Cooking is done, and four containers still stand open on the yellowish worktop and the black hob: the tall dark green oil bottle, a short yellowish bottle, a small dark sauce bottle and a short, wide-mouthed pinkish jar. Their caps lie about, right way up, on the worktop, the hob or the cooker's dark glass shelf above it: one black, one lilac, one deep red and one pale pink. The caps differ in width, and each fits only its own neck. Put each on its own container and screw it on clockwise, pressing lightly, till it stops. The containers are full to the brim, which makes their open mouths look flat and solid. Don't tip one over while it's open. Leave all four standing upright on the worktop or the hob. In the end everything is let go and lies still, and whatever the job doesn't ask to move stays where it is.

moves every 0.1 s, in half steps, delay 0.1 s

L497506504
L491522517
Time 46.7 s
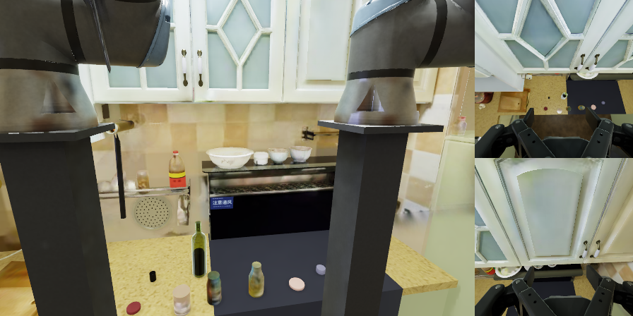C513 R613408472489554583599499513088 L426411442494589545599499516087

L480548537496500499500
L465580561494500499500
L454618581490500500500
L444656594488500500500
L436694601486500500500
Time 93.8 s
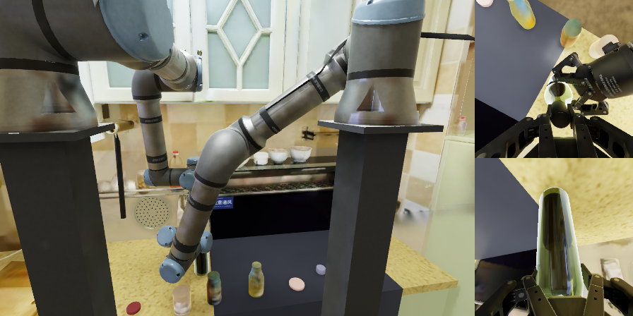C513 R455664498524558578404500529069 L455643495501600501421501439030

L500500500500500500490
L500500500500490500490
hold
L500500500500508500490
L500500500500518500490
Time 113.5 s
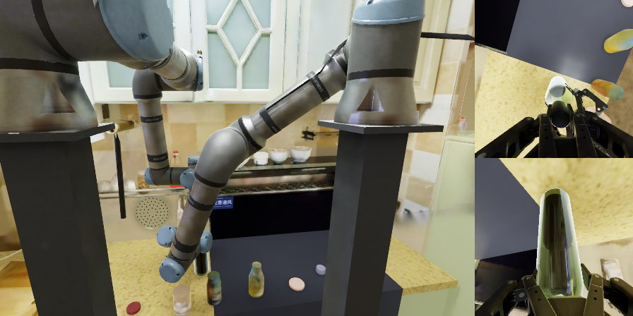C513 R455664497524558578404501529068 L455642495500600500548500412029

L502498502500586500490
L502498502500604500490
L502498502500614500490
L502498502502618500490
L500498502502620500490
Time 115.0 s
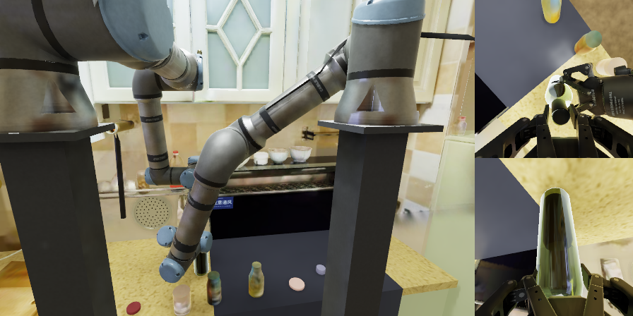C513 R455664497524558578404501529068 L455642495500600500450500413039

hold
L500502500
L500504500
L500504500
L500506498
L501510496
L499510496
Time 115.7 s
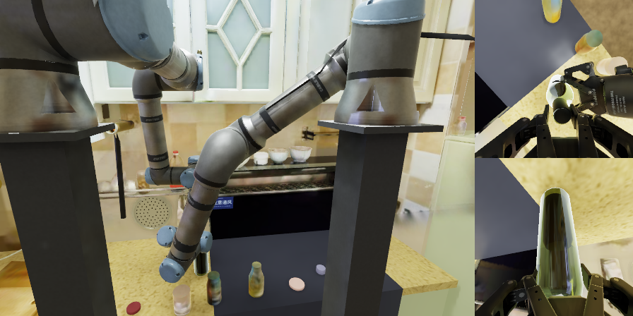C513 R455664497524558578404501529068 L455642496500600500450500413039

L499510496
L499510496
L499508496
L501506496500500500491
L501504496500500500491
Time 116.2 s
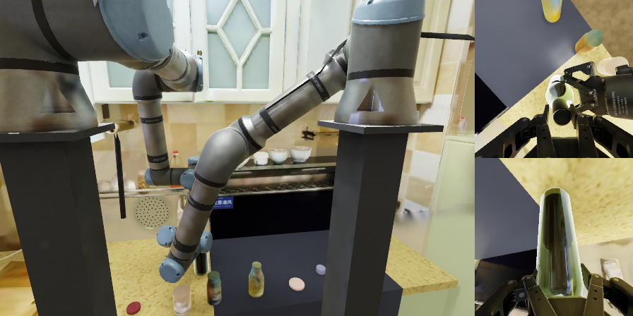C513 R455664497524558578404501529068 L455643496500600500450500413039

L501504496500500500487
L501502496500500500487
L501502496500500500492
L501502496
L501504496500514500470
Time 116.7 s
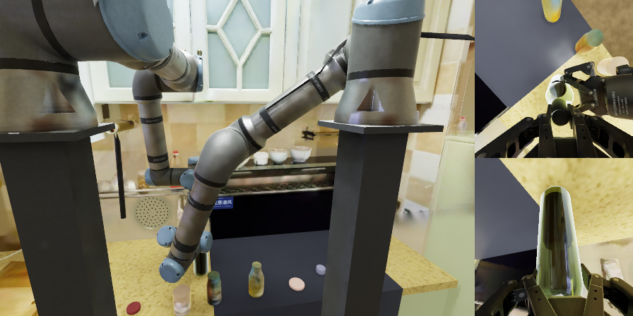C513 R455664497524558578404501529068 L455643496500600500450500413030

L501504496500526500470
L501504496500540500470
L501504496500548500490
L501504496500554500490
L501504496500556500490
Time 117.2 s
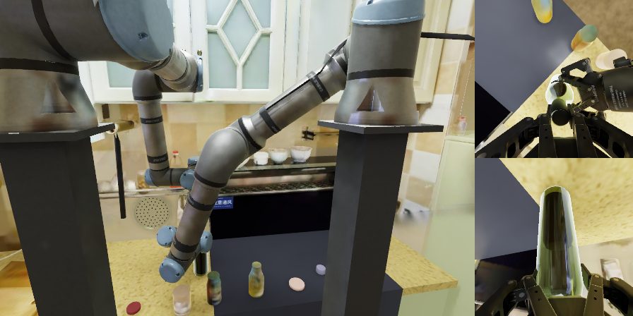C513 R455664497524558578404501529068 L455643496500600501438501421030

L499504496500556500490
L499504496500556500490
L499504494500556500490
L499504494498558500490
L499504494498558500490
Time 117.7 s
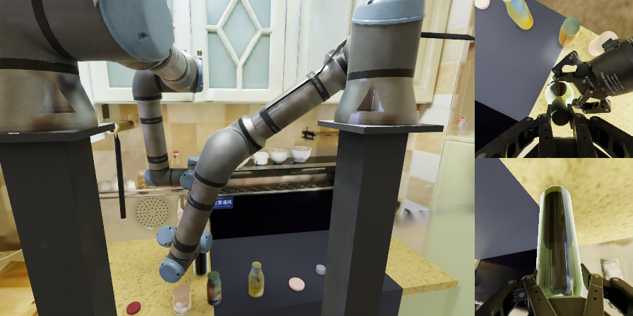C513 R455664498524558578404501529068 L455643496500600501418501442030

L501504494498558500490
L501504494498558500490
L501502494498556500490
L501502494500556500490
L501502494500556500490
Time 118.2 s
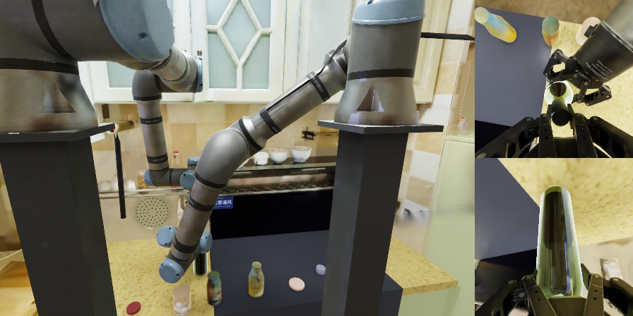C513 R454664498524558578404500529068 L455643496500600501405501469030

L501502496500558500490
L501502496500558500490
L501502496500558502490
L501502496500558502490
L501502496500556502490
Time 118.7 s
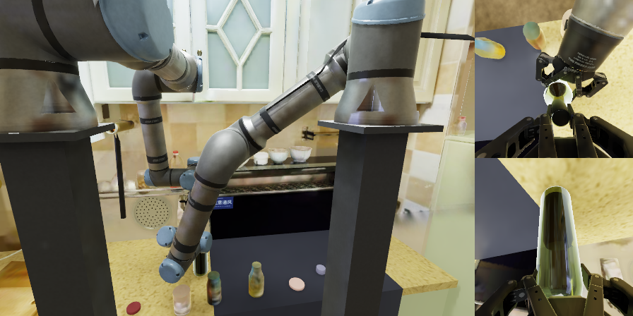C513 R454664498524558578404500529068 L455643496501600501400501499030

L501502496500558502490
L500500500500500500490
L500500500500500500490
L500500500500490500490
L500500500500494500490
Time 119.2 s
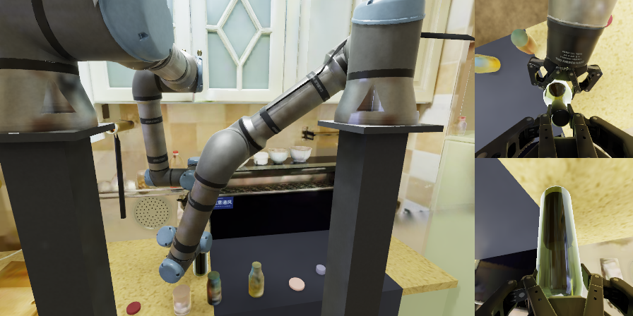C513 R454664498524558578404500529068 L455643496500600501401500516029

L500500500500506500490
L500500500500516500490
L500500500500526500490
L500500500500532500490
L500500500500500500490
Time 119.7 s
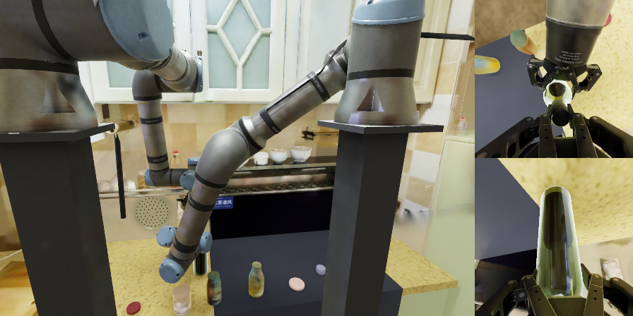C513 R454664498524558578404500529068 L455643496500600501402500520029

L500500500500500500490
L500500500500494500490
hold
hold
L500498500
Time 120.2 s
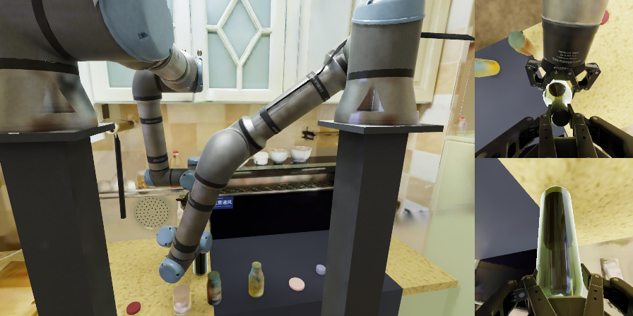C513 R454664498524558578404500529068 L455643496500600501402500522029

L500496500
L500496500
L500494500
L500492500
L500492502
L500500500
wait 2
